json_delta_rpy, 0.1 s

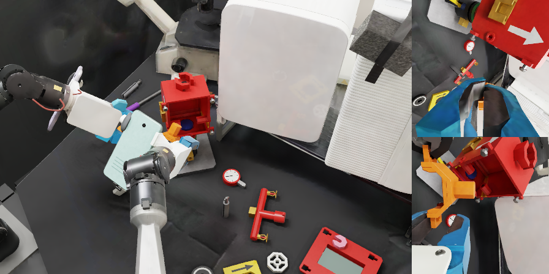R 350 -80 230, 70 26 -66, 70 -7 71, 30. L 335 20 241, 54 -56 -62, 71 -9 70, 4. Camera -191 -482 1119, 53 34 -78, 54 -84 0

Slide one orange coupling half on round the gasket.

{"right": {"position": {"x": 0.1, "y": 0.1, "z": 0.3}, "grip": 0.23}, "left": {"rotation": {"roll": 0.0, "pitch": 0.0, "yaw": 0.2}, "grip": 0.00}}
